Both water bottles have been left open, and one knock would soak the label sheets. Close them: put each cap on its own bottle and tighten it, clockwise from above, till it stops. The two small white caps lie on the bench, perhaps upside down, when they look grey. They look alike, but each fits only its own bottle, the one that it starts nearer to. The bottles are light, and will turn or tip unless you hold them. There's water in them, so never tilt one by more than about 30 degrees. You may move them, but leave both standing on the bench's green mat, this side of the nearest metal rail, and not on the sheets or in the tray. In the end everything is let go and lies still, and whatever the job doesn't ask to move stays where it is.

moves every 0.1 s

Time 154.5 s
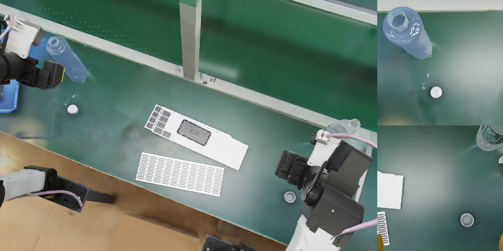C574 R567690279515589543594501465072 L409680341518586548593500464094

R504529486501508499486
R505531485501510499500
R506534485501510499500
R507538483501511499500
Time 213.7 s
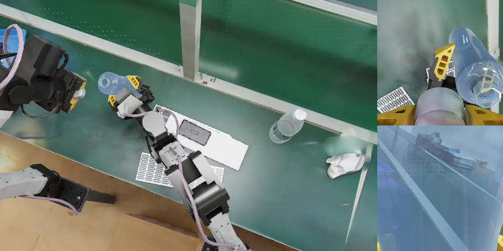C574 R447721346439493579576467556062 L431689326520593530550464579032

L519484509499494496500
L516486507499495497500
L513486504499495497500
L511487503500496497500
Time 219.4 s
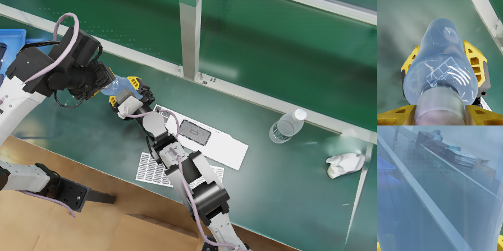C574 R447722346439494579575466556062 L444697335522593529585468542031

R500497500 L501503501510542514490
R500497500 L501504501510542514490
R500497501 L501504501509542514490
R500497500 L501504501509542514490
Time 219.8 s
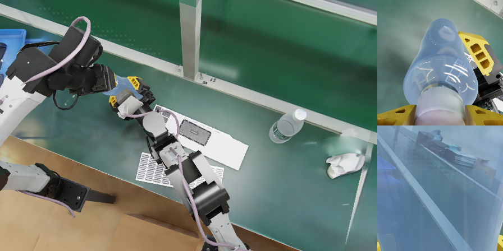C574 R447722346439494579575466556062 L444697335522593529597476504031

R499497500 L501504501509542514490
R500497500 L501504501509542514490
R500497500 L501504501509542514490
R500497500 L501504501509542514490
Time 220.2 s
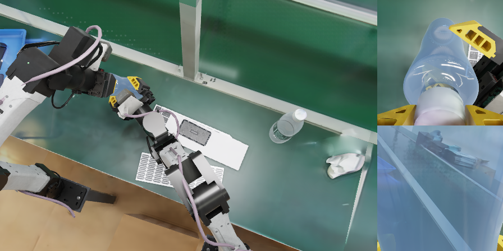C574 R447722346439494579575466556062 L444697335522593529593489464031

R499498500 L501504501509542514490
R500499501 L501505502509541514490
L501505502509541514490
L501505502509541513490
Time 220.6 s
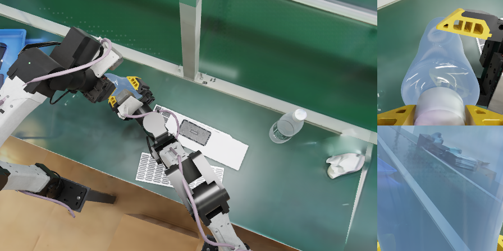C574 R447722345438493578575466557062 L444697335522593528572504430031

L501505502510541513490
L501504502510541513490
L501504502509541513490
R500498501 L501503501509541514490
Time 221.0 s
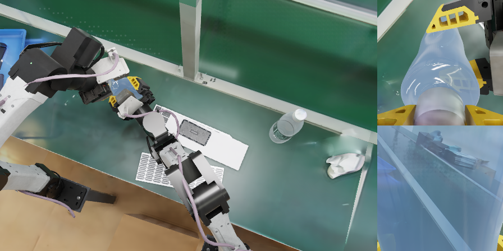C574 R447722346439494579575466556062 L444698335522593529539519410031

R500498500 L501503501509541514490
R500498500 L501503501509542514490
R500498500 L501503501509542513490
R500498500 L501504501509542513490
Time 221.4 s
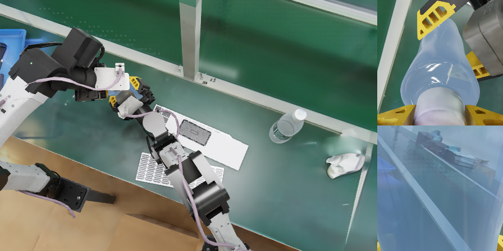C574 R447722346439494579575466556062 L444698336522593529499530405031

R500498500 L501503501510542513490
R499498500 L500503501509541514490
R499498500 L500503501509541514490
R499498500 L500503501509542514490
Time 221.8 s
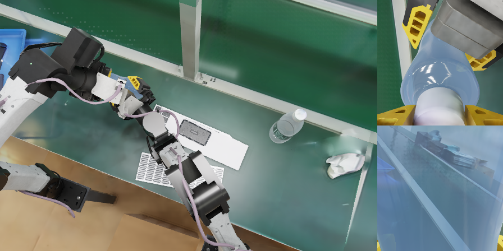C574 R448722346440494579576466555062 L445698336522593529462536415031

R499498500 L500503500510543514490
R498499499 L500500500500500500490
R495500496499496500490 L500500500500500500490
R495500496499495500490
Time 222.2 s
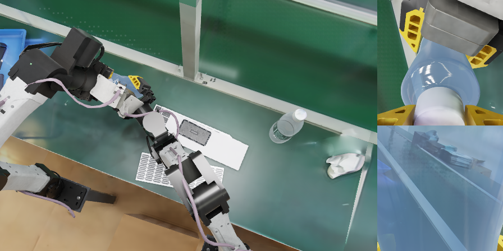C574 R448722346440494580577466554062 L445698336523593530453537420031

R497500498
R497500498
R497499498
R498499498 L500500501503509503490
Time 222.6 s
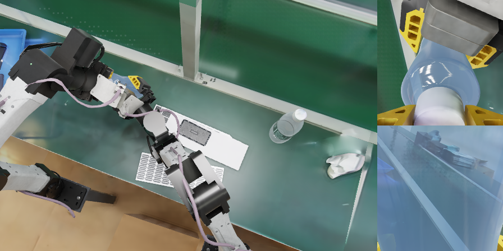C574 R448722346439494579576466556062 L445698336523593530454537419031

R498499498 L500500501505517505490
R498499499 L500500501507524508490
R498499498 L500500501508531510490
R498499498 L500500500500500500490
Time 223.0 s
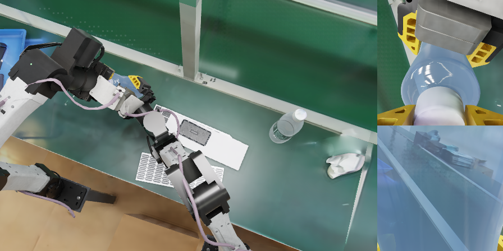C574 R448722347440494580576466555062 L445698336523593530447538424032

R497499498 L500500500500500500490
R498499498
R500498500
R500498500 L501499501
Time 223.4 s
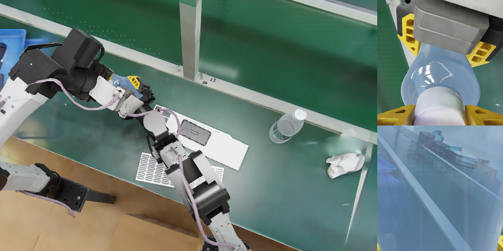C574 R447722346438495578575467557062 L445698336523593529447537424031

R500498500 L501499501501501500519
L501499501501501500519
L501498502501501499513
R506502504499505500490 L502498501
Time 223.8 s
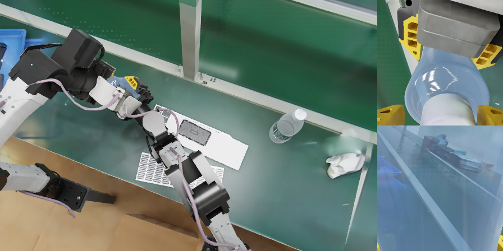C574 R446721345435493576573466559062 L445698336522593530447537424049

R506502504499505500490 L502498501
R506502504499505500490 L502498501
R506502503499504500490 L501495499
R505503503499503500490 L500492498
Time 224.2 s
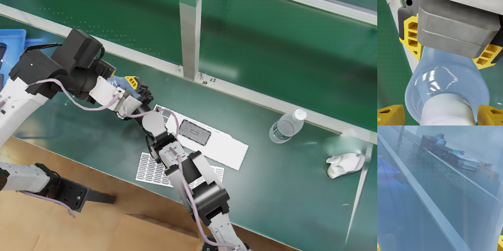C574 R446721345436493577574466558062 L445698336523593530446537424049

R505503502 L496483495500500499516
R504503502 L493474493500499499516
R506507504498503500490 L485466494501499498507
R507515506496503499490 L477465495502500497500
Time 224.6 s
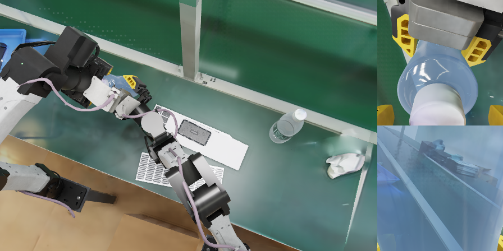C574 R445717345437490577575466557061 L442693333521594528446535423065

R507516506492503502490 L470472498502500497500
R505515506488502505490 L466475500503500497500
R503514506483501509490 L472478498504501496500
R502509507481501512490 L479480497504502496500
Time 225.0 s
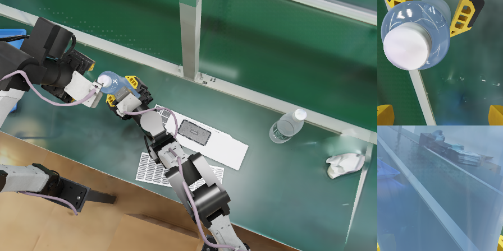C574 R446721346438497579577476559061 L432689335520594528447534422065

R502504507482501514490 L489484495503502496500
R502499507484502515490 L494487495502502497500
R502503505487501513490 L497487496502501497500
R502510505490501511490 L497487496502500497500
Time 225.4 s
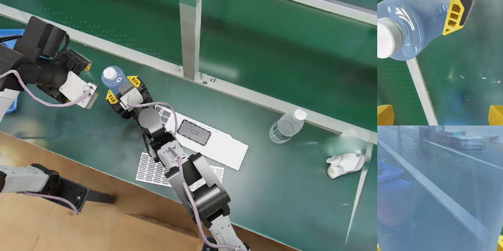C574 R446723347440501580579494560061 L431689334521594528445535424065

R502517503493501507490 L497487497502499496500
R502524503495501504490 L497487497502499496500
R502530503496501501490 L498489497502499497500
R501538503495500499490 L498492497
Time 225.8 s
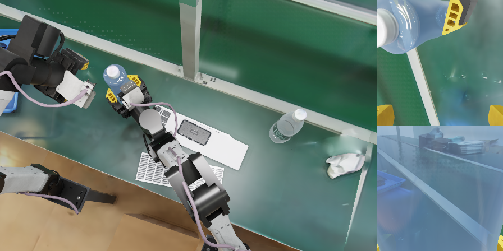C574 R446721347440497580580499560061 L430687334523593529447537424065

R501538503494500498490 L499496498
R501534502495500498490
R501527502496500499490
R501526502496500499490
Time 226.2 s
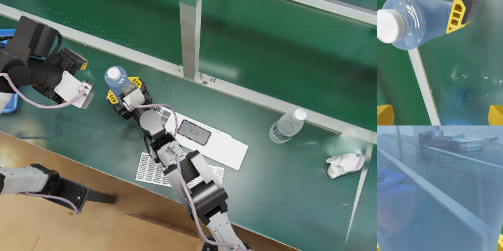C574 R446725347440498580580499560061 L430686333524593530447538424065

R501527502495500498490
R501527502495500498490
R501526502495500498490
R501527502495500498490
R502523502496500498533
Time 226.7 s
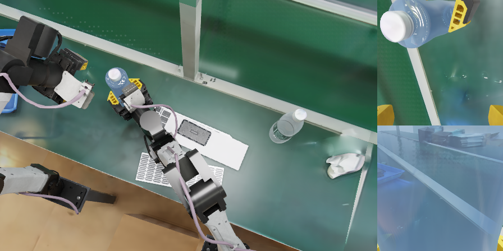C574 R446729347440501580580500560068 L430686333524593530447538424065

R502514502497500499533
R502505501499500500519
R502506500
R502508500
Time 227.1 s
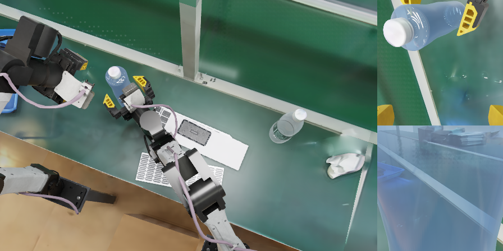C574 R446729347440500580580501560093 L430686333524593530447538424065

R502508500
R502507500
R501504499
R502501497
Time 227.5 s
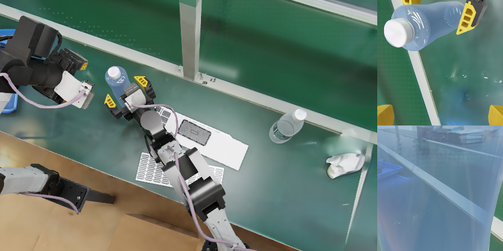C574 R446731348440501580580501559093 L430686333524593530447538424065

R503499494
R508492487
R514484481498500499500
R517467477
R518448477502500501500
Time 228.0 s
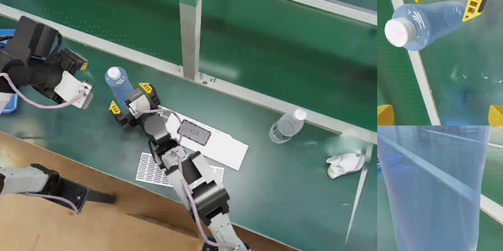C574 R451731342441506580581501559093 L430686333524593530447538424065

R516447478502500501500
R514458480
R511470483500499499500
R510478485
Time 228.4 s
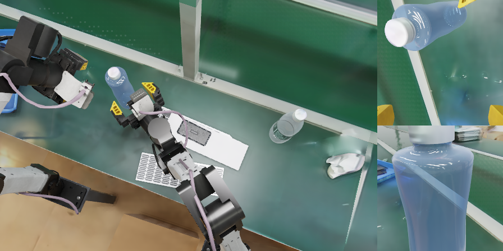C574 R454720338441506581581501559093 L430686333524593530447538424065

R508479486
R507479487
R505480488
R505482489
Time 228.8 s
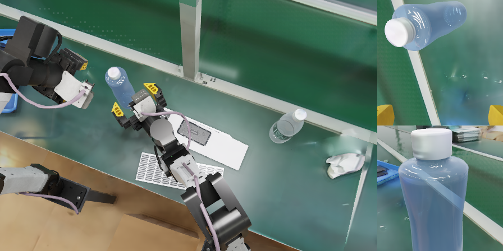C574 R456716336441507581581501559093 L430686333524593530447538424065

R505483489500499499500
R506484488
R506483489
R504485491
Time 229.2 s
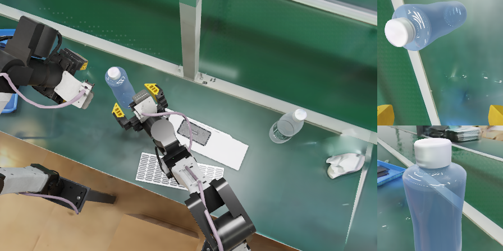C574 R457714335441508581581501559093 L430686333524593530447538424065

R503489492
R502492493
R502492493
R502491493
R502491493
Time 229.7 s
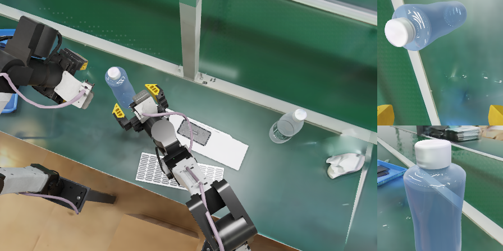C574 R457713334441508581581502559093 L430686333524593530447538424065

R502491494
R501495496
R500500498
hold
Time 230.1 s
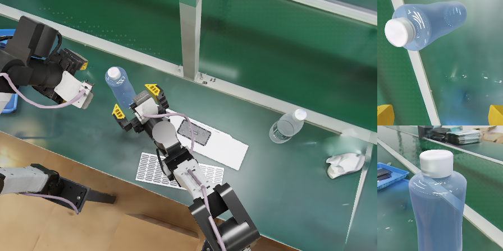C574 R458711333441507580580501559093 L430686333524593530447538424065

hold
hold
hold
hold
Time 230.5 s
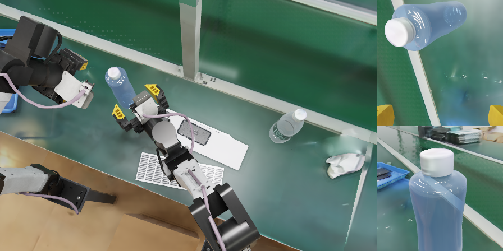C574 R458711333441507580580501559093 L430686333524593530447538424065

hold
hold
hold
hold
